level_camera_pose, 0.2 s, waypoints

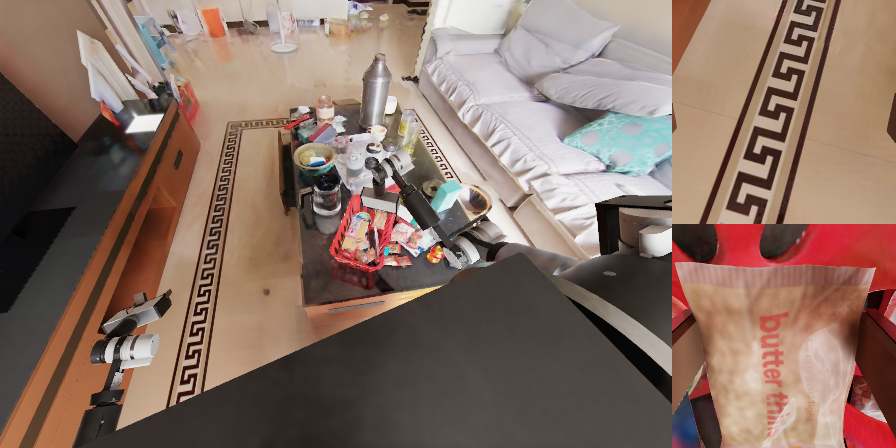R 203 781 601, 22 96 19, 91 -14 -39, 49. L -643 836 260, -29 69 66, 92 -1 40, 74. Base. Head -23 54. Camera 867, 1 82 58, 100 -1 0
R551695400522596519591486461049 L339709315471569566592499540074 B500500500 E500500

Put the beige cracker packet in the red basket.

R550702401524595518591484463041
